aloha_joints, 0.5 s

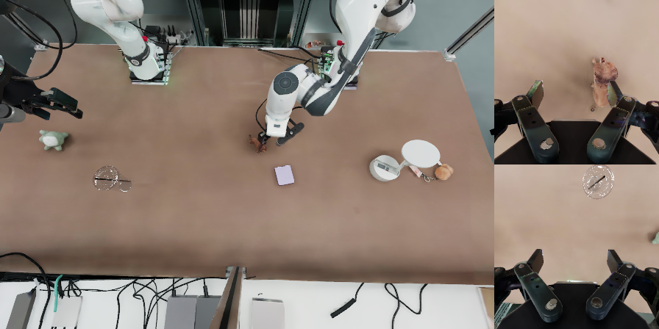R joints 6 -2 -2 -96 2 93 2, 541 -474 437, -6 4 -100, 5 -100 -4, 85. L joints -27 21 -15 -119 5 139 -86, 434 126 109, 0 0 -100, 63 -78 0, 73. Camera 838 24 933, -32 0 -95, -2 100 1
[-0.477, 0.364, -0.262, -2.068, 0.096, 2.431, -1.503, 0.86, 0.107, -0.032, -0.038, -1.682, 0.040, 1.621, 0.038, 1.00]

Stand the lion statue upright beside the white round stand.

[-0.545, 0.490, -0.254, -1.944, 0.134, 2.429, -1.579, 0.85, 0.107, -0.032, -0.038, -1.682, 0.040, 1.621, 0.038, 1.00]
